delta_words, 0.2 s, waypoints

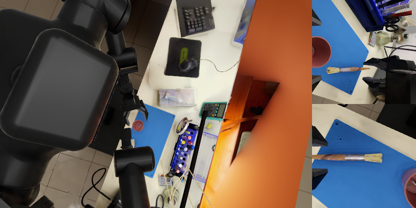R -103 879 -113, 1 99 -13, 99 1 15, 37. L -88 874 66, 23 50 -84, -96 0 -26, 77. Camera 952, 0 99 17, 100 0 0

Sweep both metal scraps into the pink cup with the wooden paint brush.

R right 2 up 11 tipaway 0 open 1 L left 3 up 8 away 6 tipaway 0 open 1
